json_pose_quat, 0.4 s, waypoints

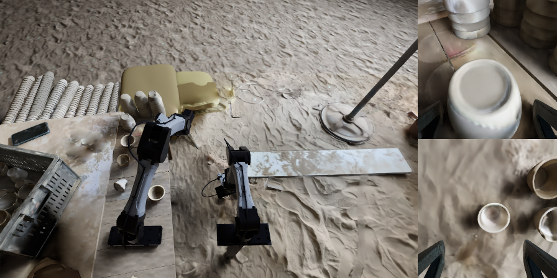R 326 -185 123, 22 11 -97, 34 -94 -2, 80. L 511 183 499, 33 80 -50, 92 -38 -2, 89. Camera -187 -48 1427, 57 -3 -82, -2 -100 2
{"right": {"position": [0.326, -0.185, 0.123], "rotation": [0.033, -0.977, -0.171, -0.121], "gripper": 0.080}, "left": {"position": [0.511, 0.183, 0.499], "rotation": [0.283, -0.723, -0.477, -0.412], "gripper": 0.089}}

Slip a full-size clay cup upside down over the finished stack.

{"right": {"position": [0.327, -0.182, 0.268], "rotation": [0.063, -0.960, -0.211, -0.174]}, "left": {"position": [0.512, 0.190, 0.505], "rotation": [0.277, -0.725, -0.479, -0.411], "gripper": 0.082}}
